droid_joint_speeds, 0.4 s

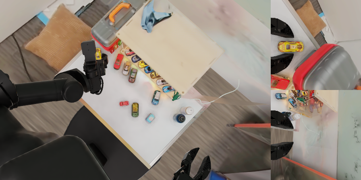R joints 29 -75 43 -135 -45 -12 -51, 269 -227 257, 81 11 -58, 15 -99 2, 35. L joints 20 25 -27 -91 70 -13 60, 239 330 20, 31 44 -84, 82 -57 0, 43. Camera 208 26 1097, 6 7 -100, 74 -67 -1

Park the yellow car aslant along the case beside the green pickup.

[0.00, 0.00, 0.00, 0.00, 0.00, 0.00, 0.00, 0.65, 0.00, 0.01, 0.00, -0.01, 0.00, 0.00, 0.00, 0.58]
